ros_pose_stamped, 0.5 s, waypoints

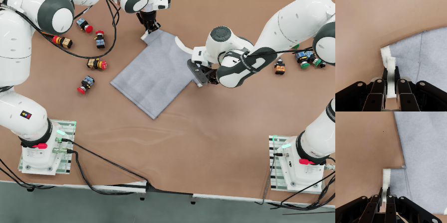R 310 -147 15, -1 -1 -100, 81 59 -1, 11. L 552 142 26, -2 3 -100, -61 -79 -1, 12. Camera -303 15 1217, 35 1 -94, 6 -100 1
right_pose: {position: {x: 0.3099, y: -0.1471, z: 0.0153}, orientation: {x: -0.451, y: -0.892, z: 0.005, w: 0.001}}
right_gripper: {position: 0.0113}
left_pose: {position: {x: 0.5519, y: 0.1423, z: 0.0263}, orientation: {x: -0.947, y: 0.320, z: 0.014, w: 0.009}}
left_gripper: {position: 0.0118}

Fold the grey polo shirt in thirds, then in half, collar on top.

right_pose: {position: {x: 0.3054, y: -0.1630, z: 0.0204}, orientation: {x: -0.447, y: -0.895, z: 0.001, w: 0.001}}
right_gripper: {position: 0.0000}
left_pose: {position: {x: 0.5641, y: 0.1300, z: 0.0208}, orientation: {x: -0.944, y: 0.329, z: 0.000, w: 0.000}}
left_gripper: {position: 0.0000}
